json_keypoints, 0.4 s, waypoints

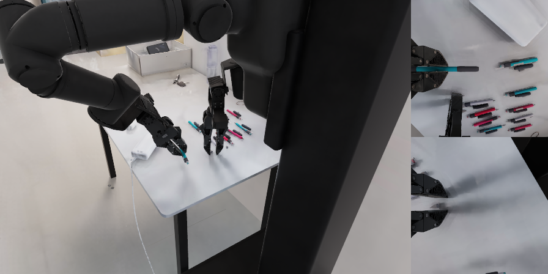R 201 58 15, 0 1 -100, 41 91 1, 23. L 204 179 58, 18 -52 -83, -18 -85 50, 11. Camera -522 504 617, 73 -42 -54, -49 -87 1
{"right": {"points": [201.8, 57.2, 135.2, 192.6, 38.5, 15.0, 210.4, 77.7, 15.3]}, "left": {"points": [182.6, 241.9, 157.6, 201.0, 166.0, 65.2, 206.3, 192.0, 50.0]}}

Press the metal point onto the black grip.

{"right": {"points": [212.7, 53.6, 135.2, 208.1, 32.9, 15.0, 219.2, 75.4, 15.3]}, "left": {"points": [182.6, 241.9, 157.6, 202.0, 170.4, 62.6, 205.5, 187.4, 52.7]}}
